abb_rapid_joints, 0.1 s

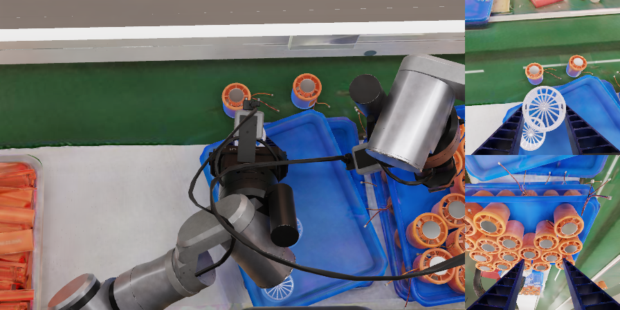R joints -105 -68 92 -107 -89 92 -124, 380 -292 262, 4 -34 -94, 99 13 0, 57. L joints -38 10 -45 -111 -12 94 37, 442 -7 180, 75 -5 -66, -6 -100 0, 53. Camera 141 29 1126, 28 -1 -96, -2 -100 0
T_ROB_R: MoveAbsJ [-104.6,-67.5,91.9,-107.5,-88.5,92.1,-123.9], vmax, fine, tool0;
T_ROB_R: g_MoveTo 57.1;
T_ROB_L: MoveAbsJ [-37.7,9.6,-44.8,-110.5,-11.8,93.8,36.7], vmax, fine, tool0;
T_ROB_L: g_MoveTo 52.7;

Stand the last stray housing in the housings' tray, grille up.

T_ROB_R: MoveAbsJ [-106.9,-67.3,94.8,-107.5,-89.7,90.4,-123.8], vmax, fine, tool0;
T_ROB_R: g_MoveTo 58.3;
T_ROB_L: MoveAbsJ [-39.9,5.9,-53.7,-108.6,-14.1,97.9,30.2], vmax, fine, tool0;
T_ROB_L: g_MoveTo 38.3;
